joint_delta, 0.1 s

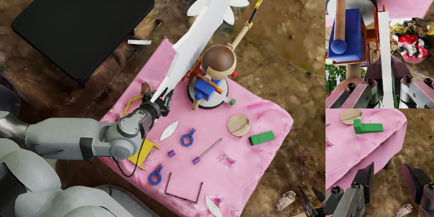R joints 20 14 -97 83 66 11 -31, 474 -344 152, 47 56 -68, 76 -64 0, 41. L joints 63 -44 9 -129 114 -23 66, 441 200 221, 81 8 -59, -9 100 2, 10. Camera 158 -1 1275, 20 16 -97, 64 -77 0

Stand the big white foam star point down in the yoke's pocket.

R500500500500500500500499 L501499508511509506491490
